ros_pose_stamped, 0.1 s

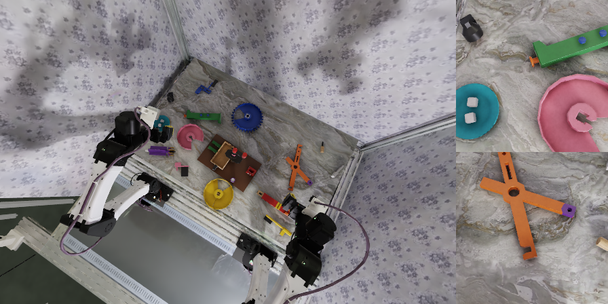R 278 -321 240, 68 -3 -74, -2 -100 2, 93. L 266 351 249, 69 13 -71, 16 -99 -3, 93. Camera 168 -44 942, 20 11 -97, 50 -87 0
right_pose: {position: {x: 0.2781, y: -0.3214, z: 0.2398}, orientation: {x: 0.932, y: -0.006, z: 0.363, w: 0.013}}
right_gripper: {position: 0.0930}
left_pose: {position: {x: 0.2662, y: 0.3507, z: 0.2486}, orientation: {x: -0.922, y: -0.066, z: -0.378, w: 0.046}}
left_gripper: {position: 0.0930}

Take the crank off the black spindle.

right_pose: {position: {x: 0.2162, y: -0.3179, z: 0.2760}, orientation: {x: 0.971, y: 0.013, z: 0.240, w: 0.000}}
left_pose: {position: {x: 0.2002, y: 0.3380, z: 0.2827}, orientation: {x: -0.967, y: -0.030, z: -0.253, w: 0.002}}
